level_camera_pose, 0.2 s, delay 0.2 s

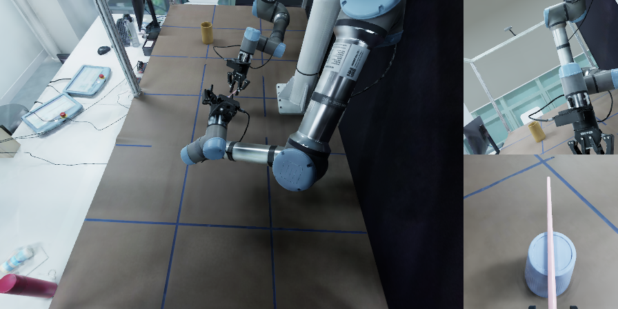R 18 895 1036, -29 88 -37, -79 0 61, 36. L -38 666 778, 6 0 100, 88 47 -5, 88. Camera 1010, 0 82 57, 100 -1 0
R504724509471588463421500561036 L491666445506500600588547495088

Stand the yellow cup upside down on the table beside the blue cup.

R505718510471588463421500561036
